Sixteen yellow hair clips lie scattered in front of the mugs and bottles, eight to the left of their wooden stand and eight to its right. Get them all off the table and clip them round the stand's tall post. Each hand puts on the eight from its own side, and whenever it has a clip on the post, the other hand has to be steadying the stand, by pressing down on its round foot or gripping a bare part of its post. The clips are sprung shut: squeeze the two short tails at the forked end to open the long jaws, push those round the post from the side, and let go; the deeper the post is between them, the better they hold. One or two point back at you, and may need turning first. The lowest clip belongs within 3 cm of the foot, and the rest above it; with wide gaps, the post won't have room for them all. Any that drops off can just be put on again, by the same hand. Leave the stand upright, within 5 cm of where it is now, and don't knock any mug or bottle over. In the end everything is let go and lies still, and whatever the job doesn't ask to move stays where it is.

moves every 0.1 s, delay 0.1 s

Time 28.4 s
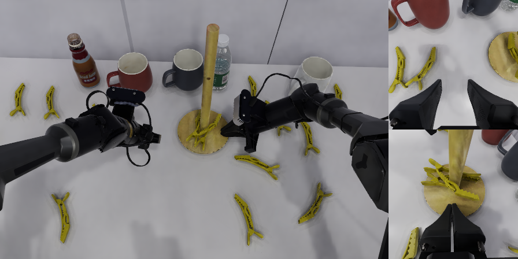C558 R523673354429570505506498600000 L462662348508587549598500482047

R505516496498500497500 L428500519503488499500
R505516495497500497500 L428500518503488499505
R505516495498500497500 L428500518503489499500
R505516495497500497500 L429500518503489500500
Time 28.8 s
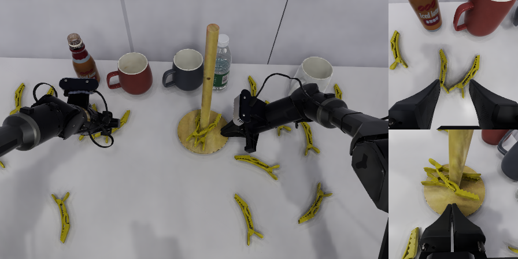C558 R523673354429570505506498600000 L438662356501586552600500498053

R505516495497500497500 L430500519503490500500
R505516495498500497500 L439500519503491500500
R505516495498500497500 L448499517502493500500
R505516495498500497500 L464499513502496500500
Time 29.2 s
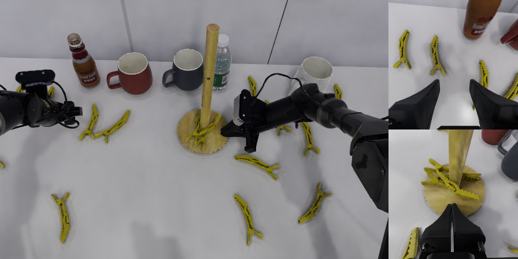C558 R523673354429570505506498600000 L415662361495585553599500510053

R505516496498500497500 L476500509
R506516496498500497500 L489501504
R506516495497500497500 L496501502
R505516495497500497500
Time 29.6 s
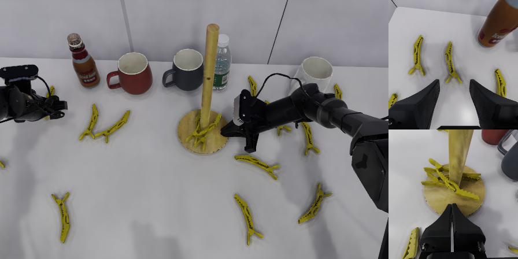C558 R523673354429570505506498600000 L407662364494584554599499512053

R505516495498500497500
R505516495498500497500
R505516495497500497500
R505516495497500497500
R505516495498500497500
R505516495498500497500
R505516495497500497500
R505516495497500497500
R505516495497500497500
R505516495498500497500
R505516495498500497500 L499511503
R505516495497500497500 L498522506
R505516495498500497500 L498524506
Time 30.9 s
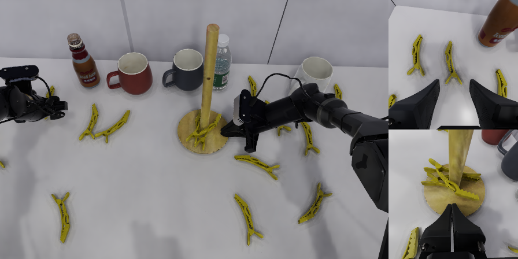C558 R523673354429570505506498600000 L407664365494584554599499512053

R505516496498500497500 L499520505
R505516495497500497500 L500511502
R506516495497500497500 L500506500
R505516496498500497500 L500503499
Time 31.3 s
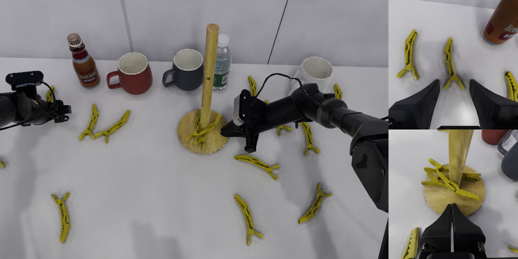C558 R523673354429570505506498600000 L407670367494584554599499513053

R505516495498500497500 L500502499
R505516495497500497500 L500502498
R505516495498500497500 L500502498
R505516495498500497500 L500502498
R505516495497500497500 L501502498
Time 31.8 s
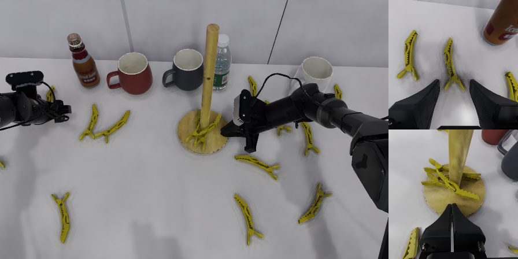C558 R523673354429570505506498600000 L407670367494584554599499512053

R505516496498500497500 L501501498499499500460
R505516495497500497500 L501501499500499500460
R505516495497500497500 L501493499500499500460
R505516495497501497500 L501485498500500501477
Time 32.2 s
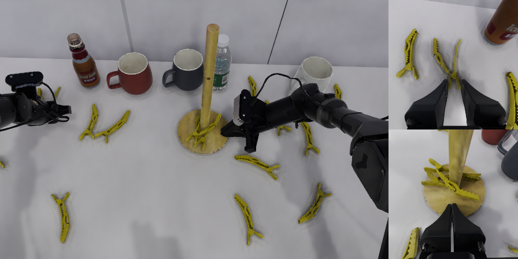C558 R523673354429570505506498600000 L406670367494584554599499514023

R505516495498500497500 L511477493500502501477
R505516496498500497500 L521470489500504501477
R506516496498500497500 L543473481500507500490
R506516496497500497500 L559479472499509500490
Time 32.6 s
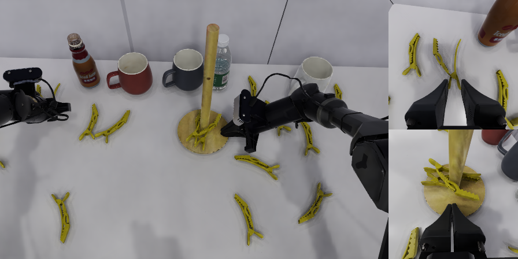C558 R523673354429570505506498600000 L410664364494583555599499512023

R505516495497500497500 L569486467499510500490
R505516495498500497500 L570489465499511500490
R505516495498500497500 L570491465499511500490
R505516495497500497500 L569491465499511501490
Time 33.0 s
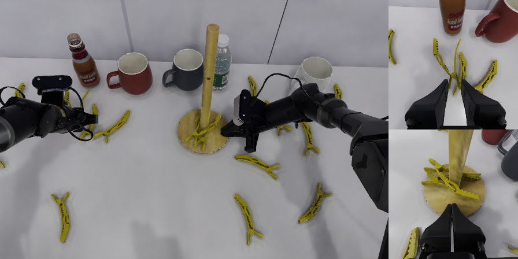C558 R523673354429570505506498600000 L431660354501584554600498500023

R505516495497500497500 L569491465500511501490
R505516495497500497500 L568491465500511501490
R505516495498500497500 L567490465500511501490
R505516495498500497500 L566490465500511501490
